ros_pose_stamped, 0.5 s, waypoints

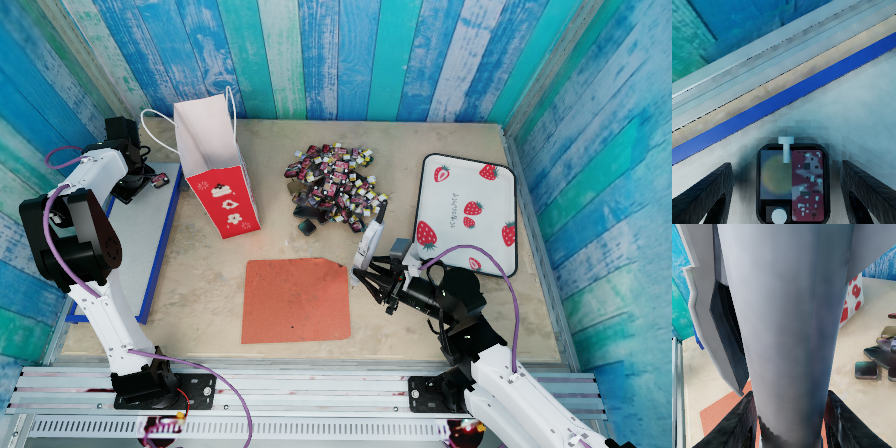R 210 -97 194, 47 88 -9, 85 -48 -22, 32. L 475 490 54, 23 47 -85, 89 -45 -1, 57. Camera -45 -38 839, 47 -1 -88, 1 -100 2
right_pose: {position: {x: 0.2105, y: -0.0974, z: 0.1939}, orientation: {x: -0.675, y: -0.304, z: -0.535, w: 0.408}}
right_gripper: {position: 0.0322}
left_pose: {position: {x: 0.4745, y: 0.4904, z: 0.0544}, orientation: {x: -0.821, y: -0.502, z: -0.230, w: 0.148}}
left_gripper: {position: 0.0575}

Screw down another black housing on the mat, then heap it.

right_pose: {position: {x: 0.2104, y: -0.0974, z: 0.1938}, orientation: {x: -0.674, y: -0.305, z: -0.536, w: 0.407}}
right_gripper: {position: 0.0000}
left_pose: {position: {x: 0.4730, y: 0.4873, z: 0.0472}, orientation: {x: -0.825, y: -0.499, z: -0.223, w: 0.144}}
left_gripper: {position: 0.0481}
